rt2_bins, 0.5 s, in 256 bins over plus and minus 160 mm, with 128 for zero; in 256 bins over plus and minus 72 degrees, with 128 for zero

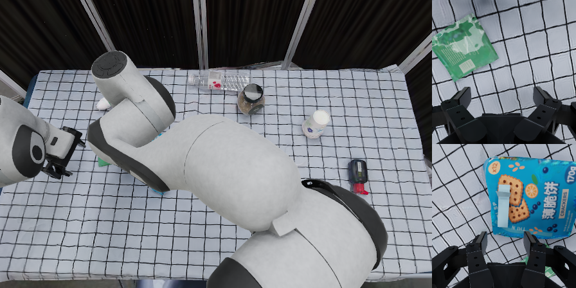R 575 182 115, 2 1 -100, -90 44 -1, 51. L 494 413 68, -1 -6 -100, -97 24 0, 85. Camera 261 -35 858, 35 2 -94, 3 -100 -1

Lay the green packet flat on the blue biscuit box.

0 142 172 120 132 126 144 0 128 128 128 128 128 128 0
